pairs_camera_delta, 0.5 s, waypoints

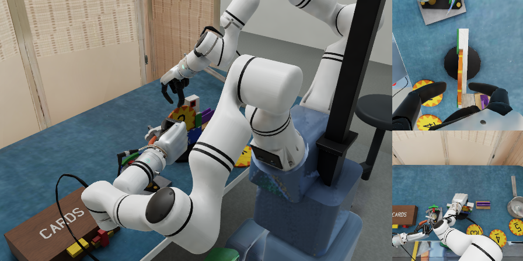R -66 -86 1154, 0 89 46, -63 -36 69, 33, tips 1 92 123, -11 122 156, -18 81 95, -35 85 84, -51 84 72. L -98 19 965, -44 -10 89, 87 -30 39, 15, tips 0 93 119, 20 110 154, 26 76 99, 42 76 86, 54 81 69. Camera 762, 0 -84 -55

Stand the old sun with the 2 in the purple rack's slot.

R: position x=-2 y=+9 z=+5 rotation rx=+1.7 ry=+1.0 rz=+1.3 grip=-2 | L: position x=+0 y=+0 z=+0 grip=-15 thumb thumb_x=+0 thumb_y=+0 thumb_z=+0 index index_x=+0 index_y=+0 index_z=+0
